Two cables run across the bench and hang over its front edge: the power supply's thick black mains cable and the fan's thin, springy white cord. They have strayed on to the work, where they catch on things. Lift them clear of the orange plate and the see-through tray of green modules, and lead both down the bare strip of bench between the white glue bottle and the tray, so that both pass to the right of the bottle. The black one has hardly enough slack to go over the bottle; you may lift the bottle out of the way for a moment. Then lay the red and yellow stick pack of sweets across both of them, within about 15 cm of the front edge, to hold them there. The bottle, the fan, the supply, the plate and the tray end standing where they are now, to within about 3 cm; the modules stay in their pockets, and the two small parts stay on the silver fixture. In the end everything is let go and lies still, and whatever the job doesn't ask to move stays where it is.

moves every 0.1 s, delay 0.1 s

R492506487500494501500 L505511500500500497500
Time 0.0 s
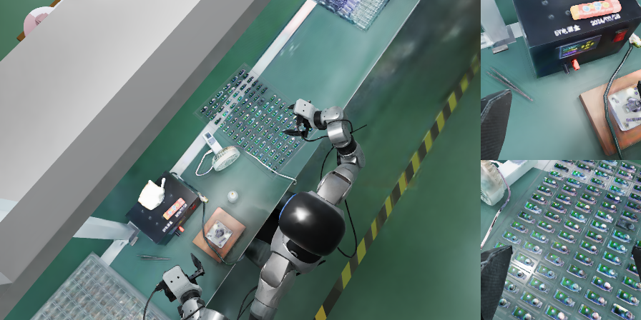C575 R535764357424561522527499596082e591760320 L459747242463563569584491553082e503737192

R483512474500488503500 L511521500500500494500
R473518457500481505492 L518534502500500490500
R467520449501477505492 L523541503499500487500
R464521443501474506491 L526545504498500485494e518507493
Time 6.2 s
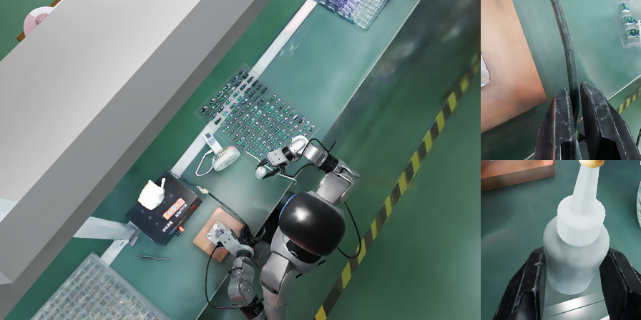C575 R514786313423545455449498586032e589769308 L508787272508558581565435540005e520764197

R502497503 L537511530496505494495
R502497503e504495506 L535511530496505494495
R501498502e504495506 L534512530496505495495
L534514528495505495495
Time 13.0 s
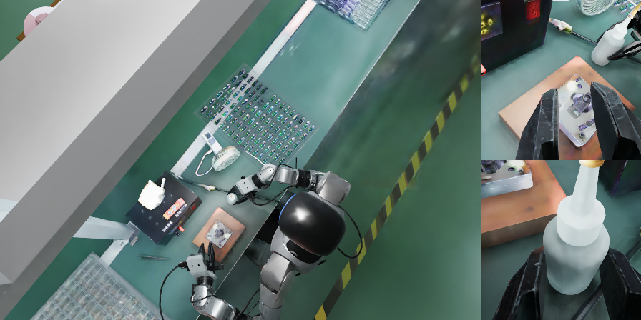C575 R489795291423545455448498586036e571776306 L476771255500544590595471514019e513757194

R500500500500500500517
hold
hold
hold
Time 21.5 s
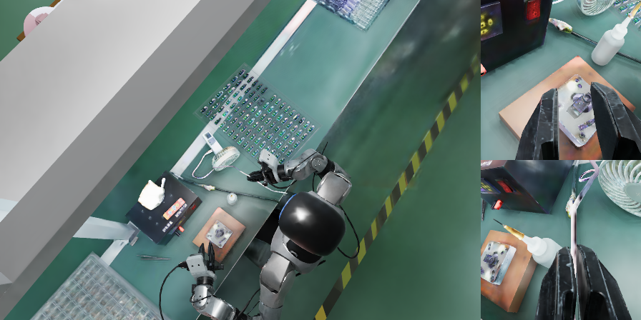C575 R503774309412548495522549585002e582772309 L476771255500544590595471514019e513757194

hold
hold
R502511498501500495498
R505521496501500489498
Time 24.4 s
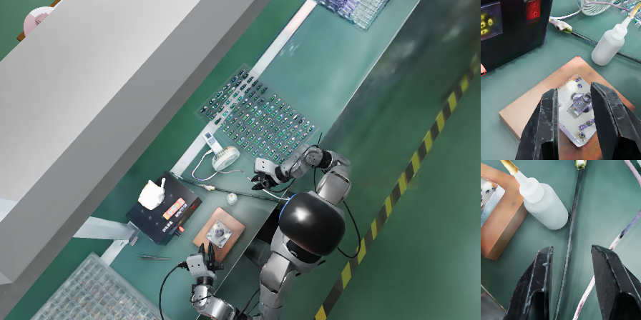C575 R507783304425564480504534594025e581768318 L476771255500544590595471514019e513757194

R499499504
R499500504
R499499504
R500499503
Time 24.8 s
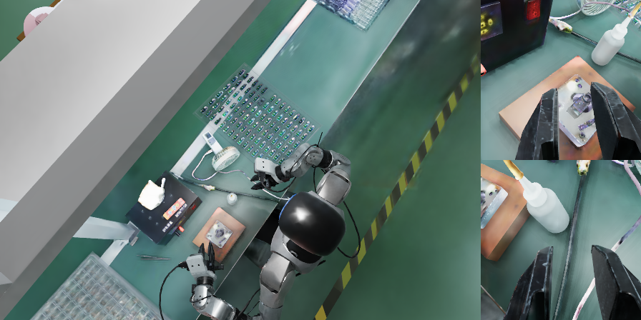C575 R507782304424563480503533595025e581767318 L476771255500544590595471514019e513757194

R500500503
R500500502
hold
hold
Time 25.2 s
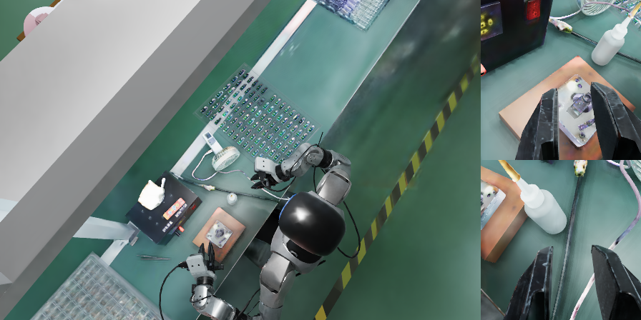C575 R507782305424562481503532595025e581767319 L476771255500544590595471514019e513757194

hold
R496491502502495503500
R492481503504490505500
R487467505507483509500
R484459503508478511500
R475458500509476512500e472471532
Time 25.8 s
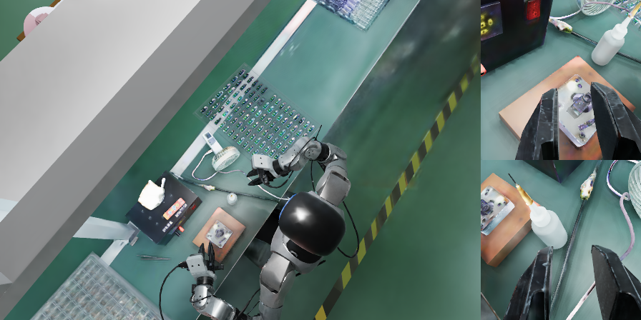C575 R503773306422557474487525596025e576763325 L476771255500544590595471514019e513757194

R468462499510476512500e467469528
R453473490509477510507
R440481482507478508507
R433491478508480506509
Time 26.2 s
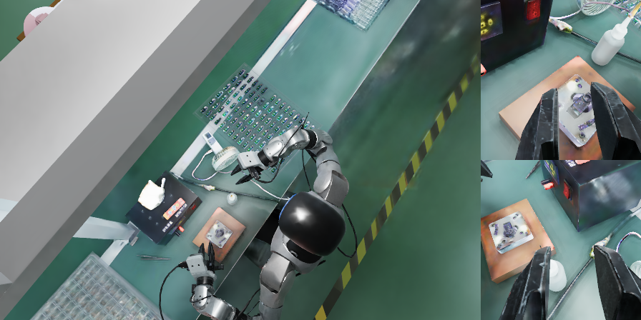C575 R489758302425549455454509588029e561753334 L476771255500544590595471514019e513757194

R432498479509481505506
R436505479508486503500
R441508481507491502500
R445512481505495500500
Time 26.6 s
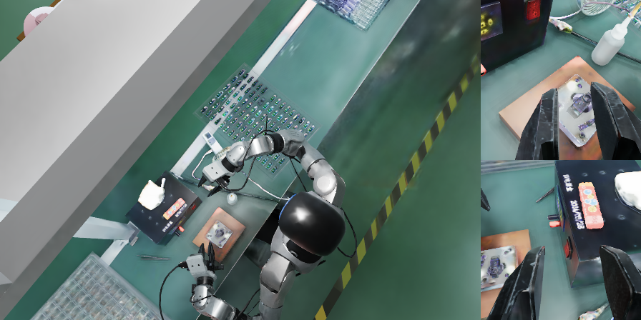C575 R467756291434548442434500575036e539746330 L476771255500544590595471514019e513757194

R446512481504497500500
R452511483503498500500
R457510487503499500500
R473505497
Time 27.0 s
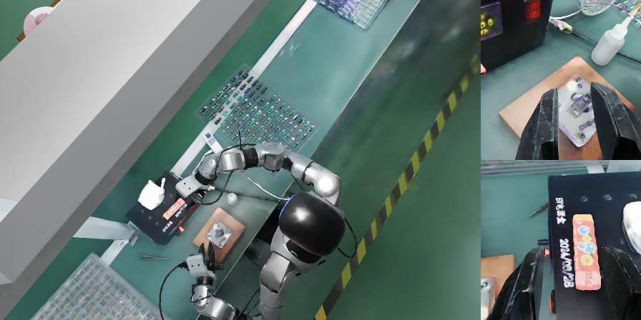C575 R449761281439551439429500571036e524741318 L476771255500544590595471514019e513757194

R487501504503501501500
R496496505
R497493500
R497492499
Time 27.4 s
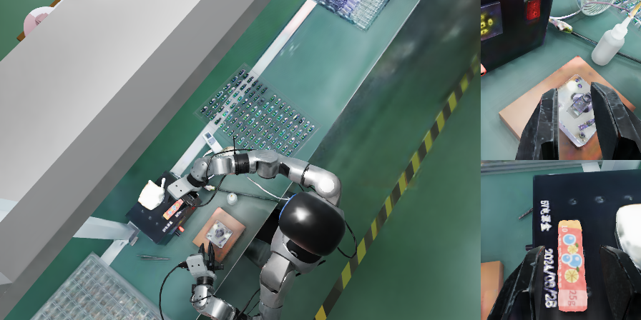C575 R445764281439552440430500572036e520739313 L476771255500544590595471514019e513757194

R498492498501499503500
R499494498
R499496498
R499499501
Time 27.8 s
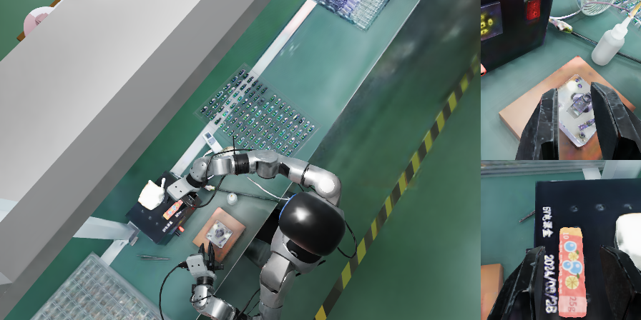C575 R445762280439552440429498570036e520738312 L476771255500544590595471514019e513757194

hold
hold
hold
R499506499
R499512499
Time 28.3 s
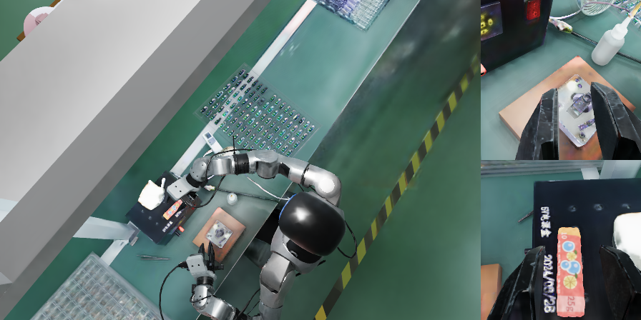C575 R444762280439551440429498571036e520738312 L476771255500544590595471514019e513757194

R499515500
R499515500
R499513499
R500512500
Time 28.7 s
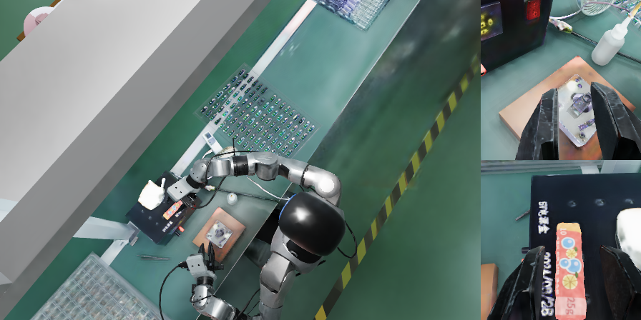C575 R444766280438551440430497571036e520740311 L476771255500544590595471514019e513757194

R501510500
R501509499
R500510498
R500511498
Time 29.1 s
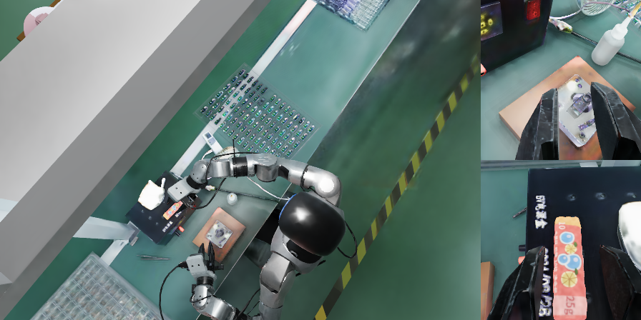C575 R443768280438551440430497571036e520740310 L476771255500544590595471514019e513757194

R501509499
R501506500501500499473
R502505499501500499473
R501504499500500499485
